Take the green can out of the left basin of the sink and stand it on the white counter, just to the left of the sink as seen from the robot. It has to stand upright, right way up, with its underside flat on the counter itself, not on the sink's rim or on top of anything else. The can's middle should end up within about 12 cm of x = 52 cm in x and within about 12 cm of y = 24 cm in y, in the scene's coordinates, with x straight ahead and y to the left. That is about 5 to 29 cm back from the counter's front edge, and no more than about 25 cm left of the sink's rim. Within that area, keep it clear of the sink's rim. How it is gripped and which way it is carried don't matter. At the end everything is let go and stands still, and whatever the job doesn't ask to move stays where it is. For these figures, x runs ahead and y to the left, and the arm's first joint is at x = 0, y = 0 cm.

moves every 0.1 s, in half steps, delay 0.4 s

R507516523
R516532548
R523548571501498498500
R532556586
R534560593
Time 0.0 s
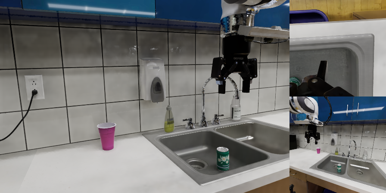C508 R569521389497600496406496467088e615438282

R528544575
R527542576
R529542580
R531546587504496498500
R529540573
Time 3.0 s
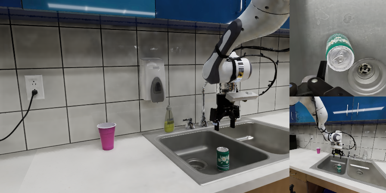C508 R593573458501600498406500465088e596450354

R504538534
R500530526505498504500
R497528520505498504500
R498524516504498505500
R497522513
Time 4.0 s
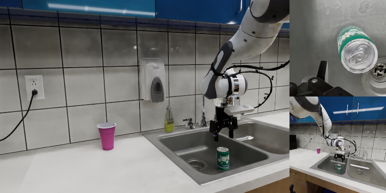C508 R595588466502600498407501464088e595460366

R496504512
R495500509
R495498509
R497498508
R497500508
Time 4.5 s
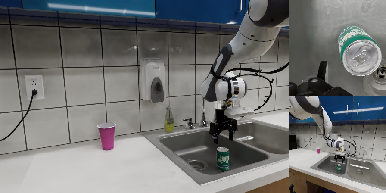C508 R595591466502600498407501464088e595461367

R497500508
R495500506
R495500506
R495500506
R497500508
R497500508
R498500506
R498500506
R496500505
R498500503
hold
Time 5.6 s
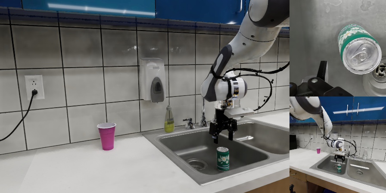C508 R595591467501600499407500464088e595462367

hold
R495522504
R492546504
R493564502
R496568502
R498562503
R499548504
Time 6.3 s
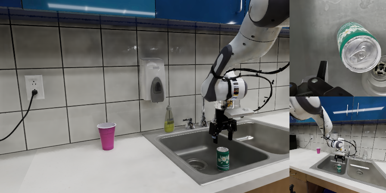C508 R595592467500600500407499464088e595463368

R501534506
R501526506
R499520504
R499518504
R498518503
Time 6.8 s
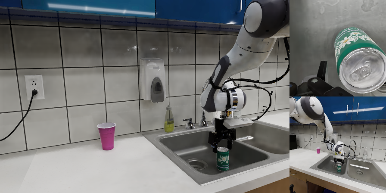C508 R594604467500600499407500464088e594468372

R498520503
R498518503
R500512503
R500506503
hold
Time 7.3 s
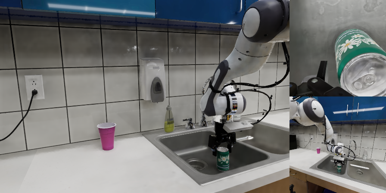C508 R594607467500600499407499464088e594470374

hold
hold
hold
R500500500500500500460
R500500500500500500460
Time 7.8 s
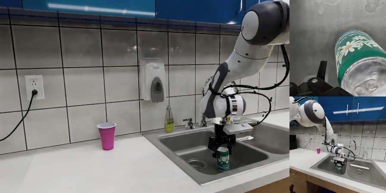C508 R594609467500600500407499464088e594471374

R500500500500500500460
R500500500500500500460
R500500500500500500460
R498500499500500500460
R498500499500500500460
R498500499500500500460
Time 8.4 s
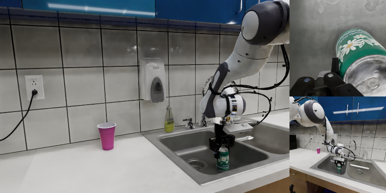C508 R594609468500600500407499464059e594471375

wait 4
R498472499
R500442500
R501396498
R501352496
R503320487
R508354481
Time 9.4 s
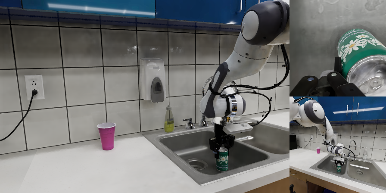C508 R594608468499600500407499464059e594470373

R512354474495500494490
R501360460495500494490
R485354448493500492490
R486386449496502492490
R496422454496504492490
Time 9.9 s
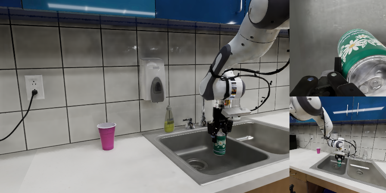C508 R592585471496600502407497463059e595461367

R510460457496504492490
R521482463495504491490
R525488468495504491490
R522486474495504491490
R520482478496504492490
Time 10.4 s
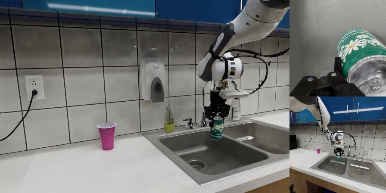C508 R587569469496600502408497462059e596454359

R519482479496504492490
R519482479496504492490
R517482478496504492490
R517482478496504492490
R517482478496504492490
R517482478496504492490
R517482478496504492490
R516482479498504493490
R509482485
R504488488
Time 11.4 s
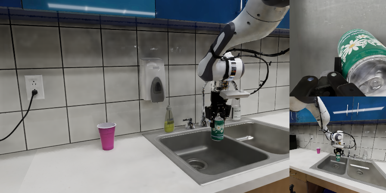C508 R588570467497600501407497462059e596453358

R503494492
R502498494
R504498495
R502498497
R502498497
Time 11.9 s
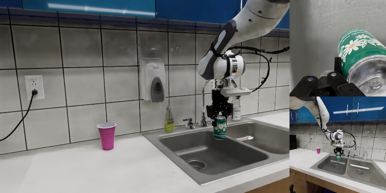C508 R589567465499600500407499464059e596452357

R502498497
R502498497
R501498498
R501496498
R501496498
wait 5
R477500484
R453500469
R430500456
R418500449
R415498449
R415498449
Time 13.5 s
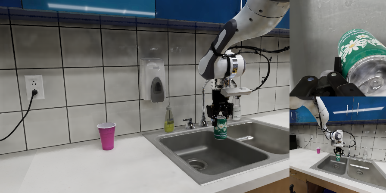C508 R588567464500600499407500464059e595450355

R416500452
R417500453
R416500455506500502490
R418500456506500502490
R416500458506500502490
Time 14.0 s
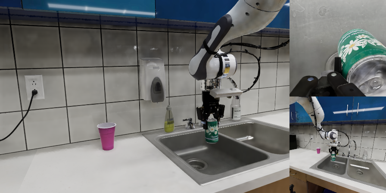C508 R572567453501600497407500464059e591447350

R416500458506500502490
R416500458506500502490
R415500459508500503490
R415498459506500505490
R413498458506500505490
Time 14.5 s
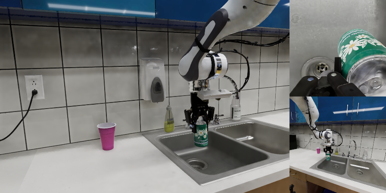C508 R557567443501600497407500464059e589445345

R415498459505500504490
R415498459506500502490
R412500460506500502490
R412500460505500504490
R411500461506500505490
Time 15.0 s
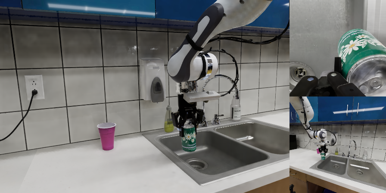C508 R542567433501600497407500463059e586443341

R411500461506502505490
R413500463505502504490
R411504461505500504490
R411508461505500504490
R415510467504500505490
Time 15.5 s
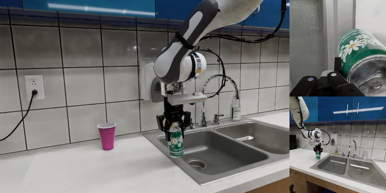C508 R526567423502600498407501463059e583443338

R432512480504500505490
R445524493504502505490
R453534502
R458542505
R458544505
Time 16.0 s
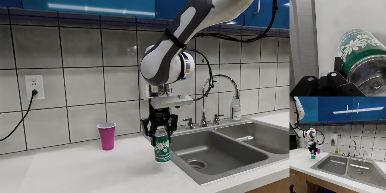C508 R513567412502600498407501463059e580443336

R461540505
R465530509
R470528512
R473526515
R475528516
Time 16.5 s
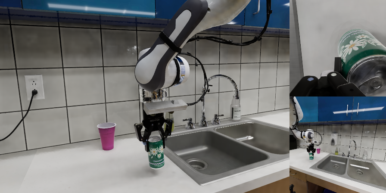C508 R509572410502600499407501464059e578444336

R473532515
R473530515
R475524513
R476518514
R476514514
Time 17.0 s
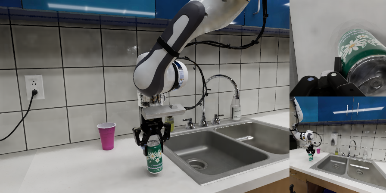C508 R508575409502600499407501464059e576445337

R478512516
R478512516
R480512512
R482510514
R485508513
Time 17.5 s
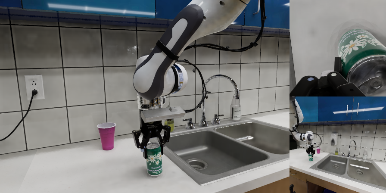C508 R507576409502600499407501464059e575446338

R485508513
R485506513
R485506513
R485506513
R485506513
R485506513
R486506512
R489506511
R494506508
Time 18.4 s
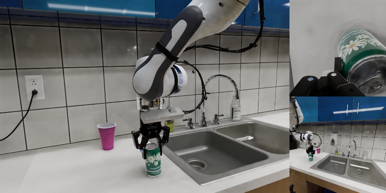C508 R506577409501600499407501464059e575446339

R499506504
R502506501
R501506498
R501506498
R501506498
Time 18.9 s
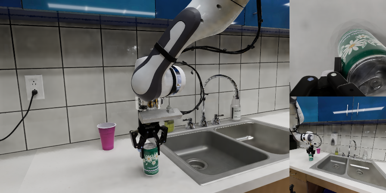C508 R504577411500600500407500464059e574447340

R501506498
R501506498
R501506498
R501506498
R501506498
R501506498
R501506498500498500530
R501506498500498500530
R501506498500498500530
R503502500500500500521
R502496501500500500511
R502490501
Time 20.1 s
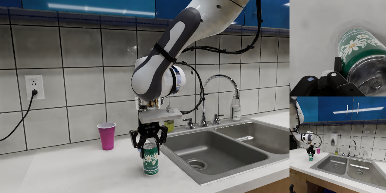C508 R504577411500600500407500464067e574447340

R502490501
R502490501
R502490501
R502490501
R502490501
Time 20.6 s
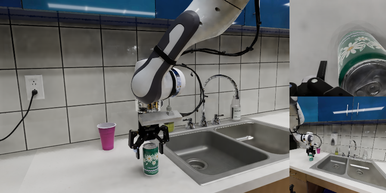C508 R504579411500600500407500464088e574448340

R503492500
R504494498
R504472495
R504450495
R505410494
R507376491
R510360487
R512358484
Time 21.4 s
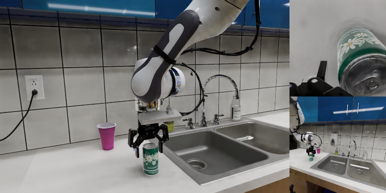C508 R503577412499600501407499464088e575447339

R513400483
R512444481
R509482482494498498500
R508500483494498498500
R504504488
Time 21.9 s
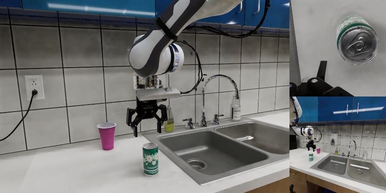C508 R503555413499600502407500464088e580443334

R503502490
R503502490
R503502490
R503502490
R503502490
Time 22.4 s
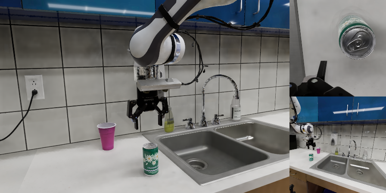C508 R504552412500600501407501464088e582441331

R502502491
R501500493
R499500494
hold
hold
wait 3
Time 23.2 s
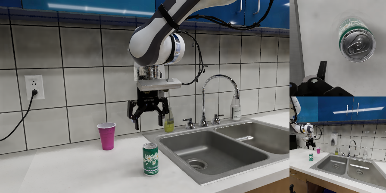C508 R504553411500600500407501463088e582441331

hold
hold
hold
hold
hold
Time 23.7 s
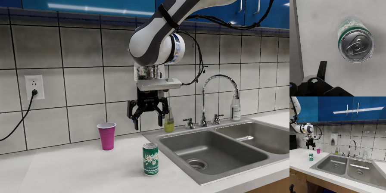C508 R504553411500600500407500463088e582441331

hold
hold
hold
hold
hold
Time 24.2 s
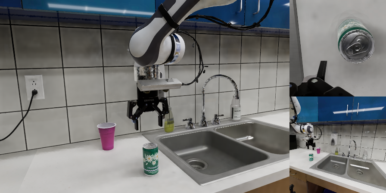C508 R504553411500600500407500463088e582441331

hold
hold
hold
hold
hold
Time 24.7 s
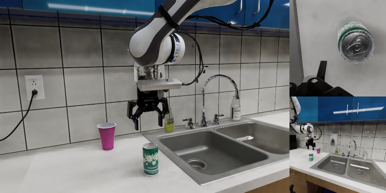C508 R504553411500600500407500463088e582441331

done
